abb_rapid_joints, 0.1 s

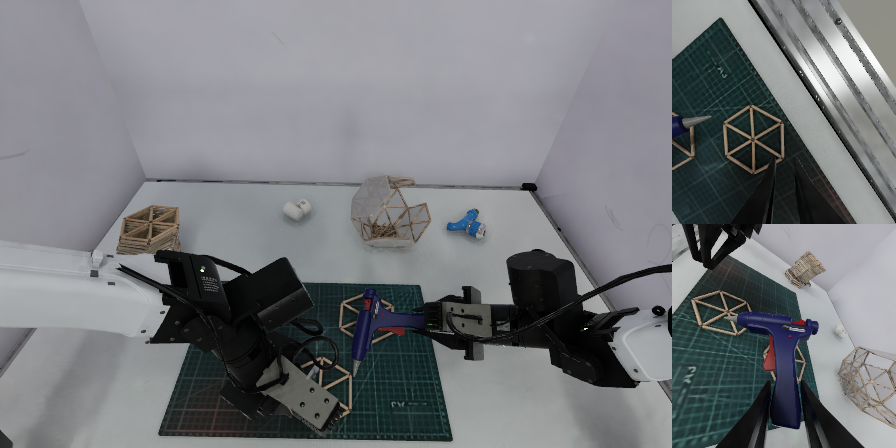R joints 34 83 24 28 -31 -53, 246 -133 101, 33 83 -45, 85 -5 53, 30. L joints -63 97 62 -37 16 60, 125 63 71, -11 -37 -92, -83 54 -12, 18. Camera -86 4 589, 76 0 -65, 2 -100 2
T_ROB_R: MoveAbsJ [33.8,83.3,24.0,28.4,-31.1,-53.0], vmax, fine, tool0;
T_ROB_R: g_MoveTo 29.9;
T_ROB_L: MoveAbsJ [-62.6,97.1,62.0,-37.4,15.7,59.7], vmax, fine, tool0;
T_ROB_L: g_MoveTo 18.5;

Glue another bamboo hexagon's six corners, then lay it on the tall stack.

T_ROB_R: g_MoveTo 0.0;
T_ROB_L: MoveAbsJ [-64.1,100.4,61.8,-32.8,13.1,57.2], vmax, fine, tool0;
T_ROB_L: g_MoveTo 19.3;
